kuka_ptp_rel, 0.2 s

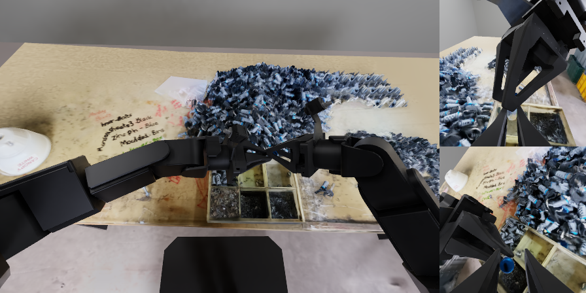R joints 3 30 18 -124 -59 -3 61, 420 -103 172, 38 72 -58, 54 -68 -49, 29. L joints 30 -28 -68 100 38 -22 -6, 411 -84 160, 9 -98 -17, -100 -9 2, 11. Torso joints 17. Base. Camera 216 25 559, 49 -1 -87, -1 -100 1

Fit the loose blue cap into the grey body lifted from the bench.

R: PTP_REL {A1 -0.08, A2 0.15, A3 -0.21, A4 0.00, A5 -0.20, A6 0.17, A7 0.02}
R: GRIP(30.4)
L: PTP_REL {A1 0.11, A2 -0.03, A3 0.06, A4 -0.54, A5 -0.08, A6 -0.11, A7 0.30}
L: GRIP(4.1)
